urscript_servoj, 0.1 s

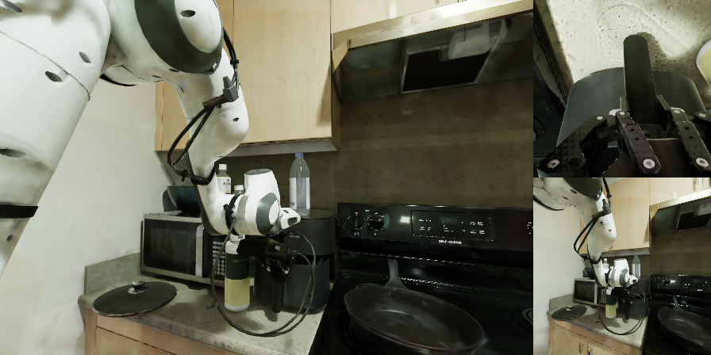R joints -19 17 16 -127 -12 169 5, 660 -18 134, 44 1 -90, -5 100 -1, 34. Camera -33 -312 394, 90 44 5, 44 -90 1
servoj([-0.3362, 0.3025, 0.2866, -2.2107, -0.2072, 2.9566, 0.0823])
rq_move(156)

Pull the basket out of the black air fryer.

servoj([-0.3532, 0.2725, 0.2991, -2.2391, -0.1873, 2.9322, 0.0606])
rq_move(255)
